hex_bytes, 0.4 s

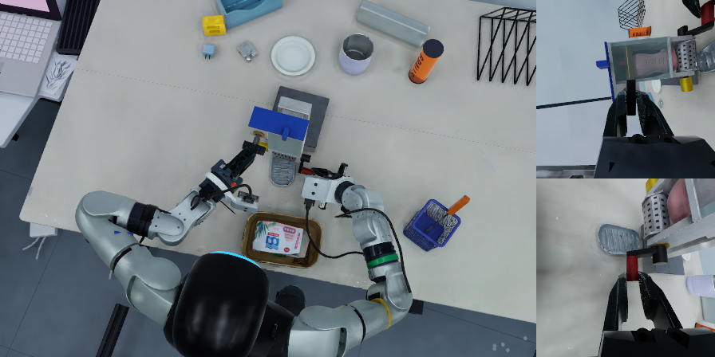R 100 1081 332, -52 64 56, 23 -53 82, 15. L -32 936 335, 68 6 73, -11 99 2, 12. Camera 1130, 0 96 28, 100 0 0

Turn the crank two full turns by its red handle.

8B0841740800800800F59800800800800800800FFF
